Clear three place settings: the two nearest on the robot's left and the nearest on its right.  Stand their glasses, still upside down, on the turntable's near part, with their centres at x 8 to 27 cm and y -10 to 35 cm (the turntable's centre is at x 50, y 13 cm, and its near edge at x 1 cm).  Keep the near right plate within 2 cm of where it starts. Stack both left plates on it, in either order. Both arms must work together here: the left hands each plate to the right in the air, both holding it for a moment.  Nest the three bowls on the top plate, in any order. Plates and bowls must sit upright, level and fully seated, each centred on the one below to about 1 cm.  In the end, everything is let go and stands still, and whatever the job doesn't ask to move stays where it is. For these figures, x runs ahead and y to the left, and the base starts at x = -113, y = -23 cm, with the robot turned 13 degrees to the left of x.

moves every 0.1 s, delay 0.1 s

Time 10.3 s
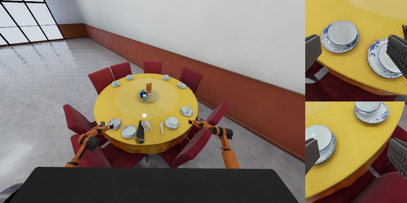C543 R600695394498568573600500503073e608652257 L407691377500569573600500500072e398654241 E500543

B520503497
B520503497
B520503497
B520503497
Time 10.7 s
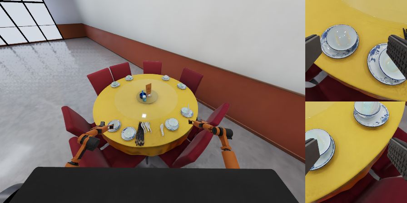C543 R599694394499568573600500502073e605650256 L406689379501569573600500498072e395652243 E500543

B520503497
B520503497
B520503498
B520503498
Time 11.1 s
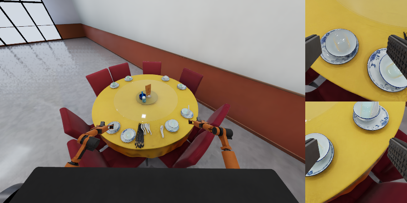C543 R592692387498568573600500503073e599648249 L399687371501569573600500499072e389650235 E500543

B520503498
B520503497
B520503497
B520503497
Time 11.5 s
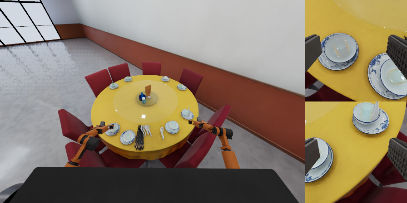C543 R600691392498568573600500503073e608648254 L407687375500569573600500500072e398650239 E500543

B520503497
B520503497
B520503497
B520503497
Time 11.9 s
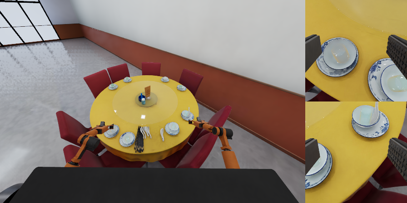C543 R598694392498568573600500503073e605651254 L404690376501569573600500499072e394653240 E500543

B520503497
B520503497
B520502498
B520502498
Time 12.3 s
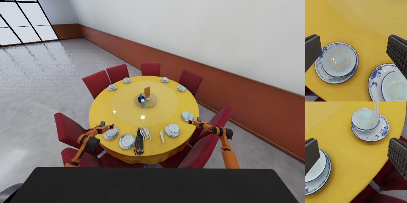C543 R597693391498568573600500503073e604649254 L404688375501569573600500499072e394651239 E500543

B520502497
B520502497
B520502497
B521502497
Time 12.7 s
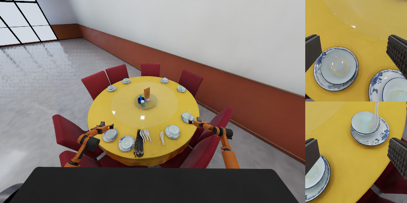C543 R597691393498568573600500503073e605647255 L404686376501569573600500499072e394649241 E500543

B521502498
B521501497
B520501497
B515501498
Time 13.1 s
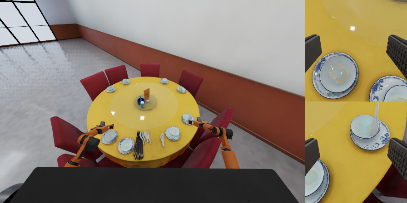C543 R599694393498568573600500503073e606650255 L406689377501569573600500499072e396652241 E500543

B510500499
B506499500
hold
hold
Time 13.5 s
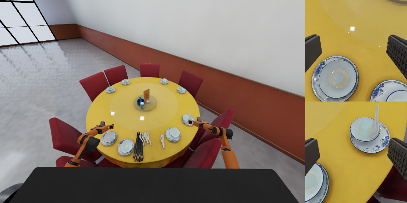C543 R598693389499568573600500502073e604650252 L405689375501569573600500498072e394652238 E500543

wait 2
L502504498e502500496
L509517493501501501500e506501487
L518533485502503501500e511502475
L527546475502505501500e515501465
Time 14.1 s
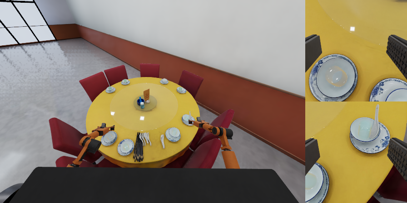C543 R598693389499568573600500502073e604650252 L408696371502568574600501496072e397652233 E500543

L536552466502507501500e517499460
L544552458502509500500e518497458
L549548452502509499500e518495459
L548541452501509498500e516493463
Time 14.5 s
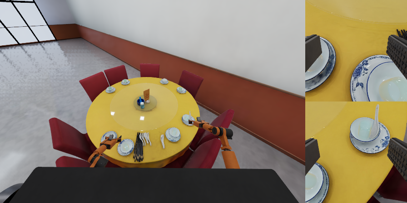C543 R598693389499568573600500502073e604650252 L426717355511565575599502484072e403651218 E500543

L541530459501508498500e512494472
L526517474501505499500e507496483
L510507489e503498493
L502501498
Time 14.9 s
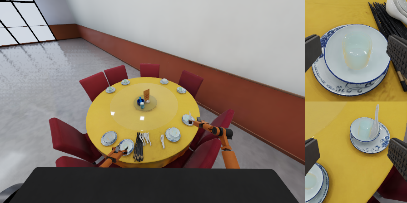C543 R598693389499568573600500502073e604650252 L438727342518565574597500476072e407649208 E500543

hold
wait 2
R498505499500501500500e497501499
R492519496499504500500e491502496
R482534492499506499500e482503493
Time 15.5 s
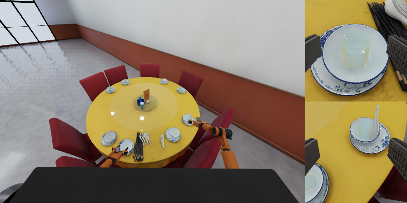C543 R596699389502568573600500498073e600651250 L438727342518565574597500476072e407649208 E500543

R471545486499507498500e475504489
R460548483500506498500e471504487
R450545481502503499500e469503485
R443538480504500500500e470501484
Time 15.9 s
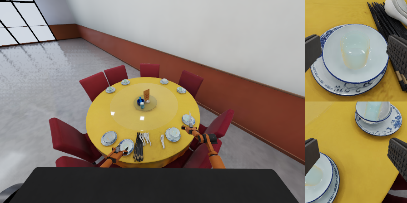C543 R582716383509567573599499489073e592652247 L438727342518565574597500476072e407649208 E500543

R443529480504497500500e473500486
R450520483503496500500e479499489
R468511489502497500500e487499494
R487504496e495500498
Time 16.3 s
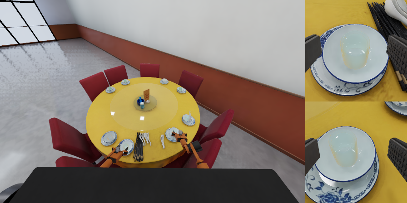C543 R561725376505564577600499494073e583652242 L438727342518565574597500476072e407649208 E500543

R498501500
hold
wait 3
R499505503 L500505499
R498510506 L500510499
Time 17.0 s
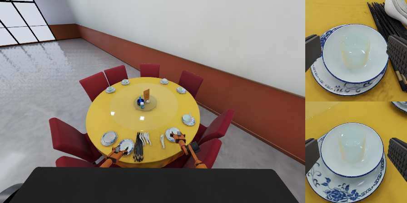C543 R562727376505564576600499494073e582652243 L438727342518564575597500476072e407649208 E500543

R498510507 L500511499
R498508509 L500510503499500499500
R499509510 L501510506
R499509511 L501509508
